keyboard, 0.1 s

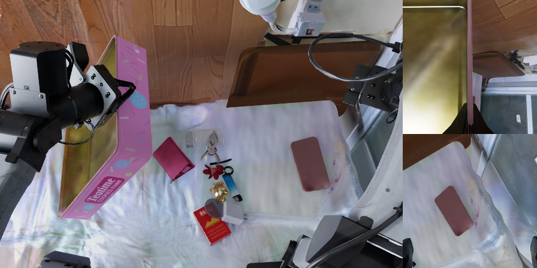R 328 505 375, 19 89 41, 91 1 -42, 97. L -136 496 407, 51 50 69, 59 -80 14, 2. Camera 823, 0 85 53, 100 0 0

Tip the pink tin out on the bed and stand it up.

L> a2 f4 j1 x2
